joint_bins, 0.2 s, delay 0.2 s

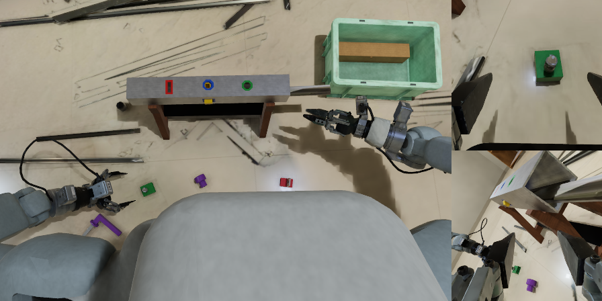R joints -9 25 -91 77 109 18 -63, 351 -204 257, 34 92 -19, 54 -36 -76, 44. L joints 47 -18 63 -74 -31 -38 16, 170 327 71, 21 -68 -70, -95 -32 3, 89. Camera 101 26 1196, 16 0 -99, -2 -100 0

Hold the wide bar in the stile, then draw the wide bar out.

113 131 133 131 154 133 125 111 131 128 128 127 129 128 123 225
